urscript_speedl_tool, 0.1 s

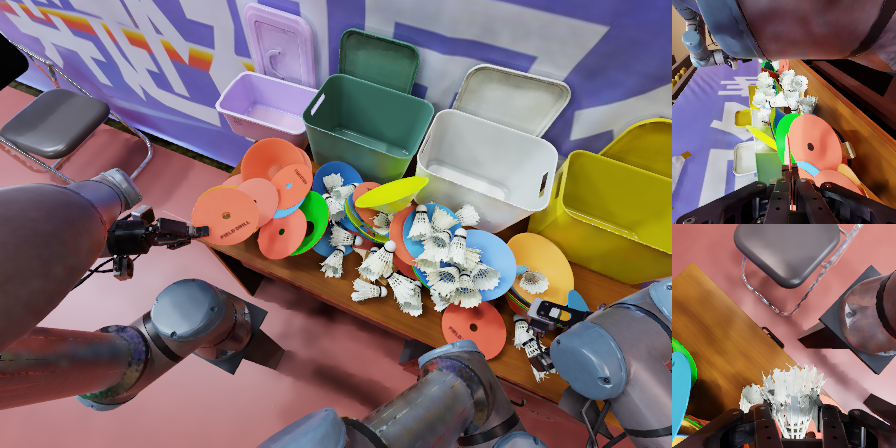R 425 669 54, -1 100 -10, -94 -4 -34, 39. L -293 637 314, 95 22 20, -24 97 6, 3. Camera 804, 1 88 47, 100 -1 0

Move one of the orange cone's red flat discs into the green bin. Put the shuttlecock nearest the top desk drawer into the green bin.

speedl(in_tool([0.000, 0.000, 0.000, 0.00, 0.00, 0.00]), a=5) # right
rq_move(255) # right
speedl(in_tool([-0.057, -0.059, 0.020, -0.18, 0.16, 0.05]), a=5) # left
rq_move(254) # left
